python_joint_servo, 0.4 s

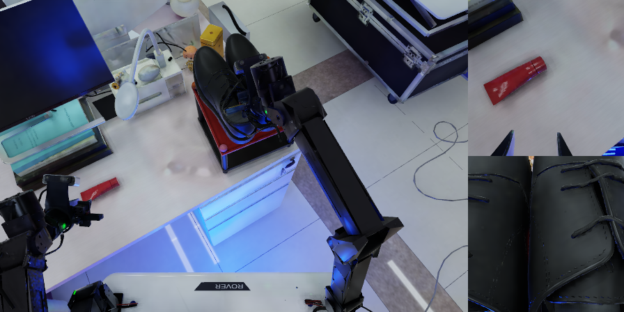R joints 26 109 123 -56 1 6, 457 -71 300, 65 29 -70, 37 -93 -3, 14. L joints 23 47 48 -52 16 21, 228 345 176, 66 -5 -75, -6 -100 1, 29. Camera -13 -40 908, 46 1 -89, 0 -100 -1
right.servo_j([0.453, 1.911, 2.141, -0.982, 0.021, 0.104])
right.gripper.move(0.014)
left.servo_j([0.404, 0.820, 0.840, -0.903, 0.285, 0.363])
left.gripper.move(0.029)

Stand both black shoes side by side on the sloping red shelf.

right.servo_j([0.387, 1.946, 2.103, -0.857, -0.072, 0.085])
right.gripper.move(0.000)
left.gripper.move(0.030)
